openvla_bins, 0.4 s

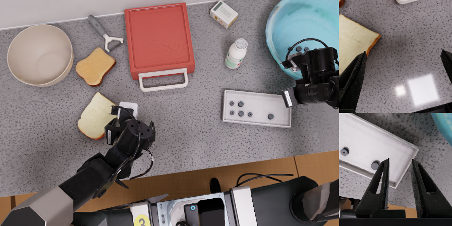R 339 -53 904, -9 -1 100, 94 -33 8, 25. L -96 29 857, 7 -46 89, 99 11 -2, 94. Camera 987, 0 -22 -98

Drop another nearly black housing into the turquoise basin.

112 158 140 128 126 119 71 128 128 128 128 128 128 255
